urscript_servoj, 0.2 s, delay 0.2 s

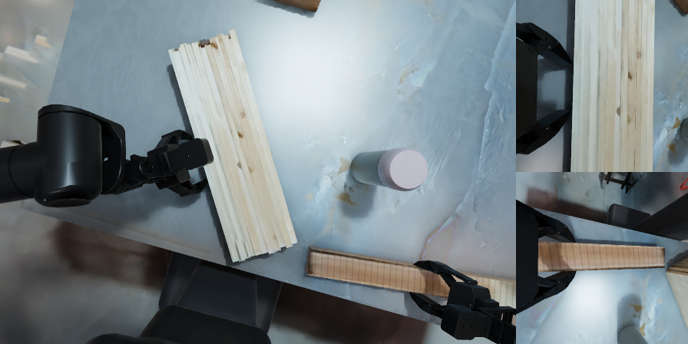R joints -81 -109 118 -108 -3 -16 54, 185 -448 21, -4 34 -94, 99 11 -1, 62. L joints -48 59 -69 -128 78 67 20, 316 140 -2, 19 -29 -94, -84 -54 0, 94. Camera 349 9 688, -3 -2 -100, 27 -96 2
servoj([-1.4201, -1.8978, 2.0560, -1.8879, -0.0459, -0.2835, 0.9416]) # right
rq_move(87) # right
servoj([-0.8415, 1.0364, -1.2118, -2.2353, 1.3551, 1.1761, 0.3438]) # left
rq_move(0) # left

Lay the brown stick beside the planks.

servoj([-1.4337, -2.0040, 1.9387, -1.9869, -0.0887, -0.2764, 1.0807]) # right
rq_move(146) # right
